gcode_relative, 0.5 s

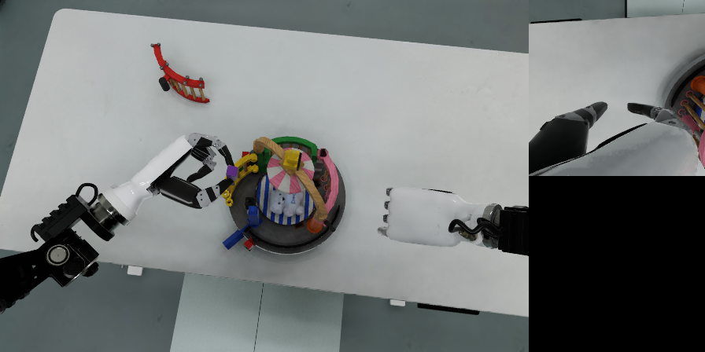R 306 -214 110, -7 -9 -99, 8 99 -9, 22, tips -25 136 200, -32 176 214, -39 127 163, -60 130 156, -82 134 150. L 346 67 235, -10 -99 7, 99 -9 10, 13, tips 28 118 189, 30 169 199, 37 127 148, 58 132 142, 80 136 135. Camera 184 -1 773, 29 4 -96, 9 -100 -1

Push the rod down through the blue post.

T1 G91 G1 X37.8 Y56.4 Z42.2 A-1.5 B-5.0 C-0.3 S25.0
T2 G91 G1 X0.3 Y0.5 Z-0.5 A0.1 B0.1 C0.1 S0.0
